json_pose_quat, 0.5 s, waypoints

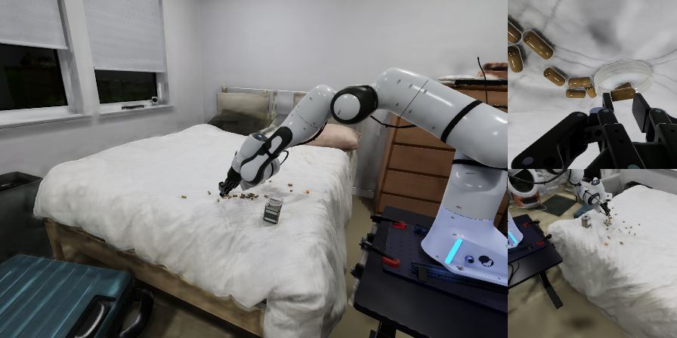R 833 -24 52, 52 -2 -85, 12 99 6, 26. Camera 172 800 564, 49 -80 -35, -84 -53 4
{"arm": {"position": [0.833, -0.024, 0.052], "rotation": [0.269, 0.067, 0.961, 0.011], "gripper": 0.026}}

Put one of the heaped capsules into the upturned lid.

{"arm": {"position": [0.832, -0.022, 0.064], "rotation": [0.283, 0.056, 0.957, 0.007], "gripper": 0.000}}
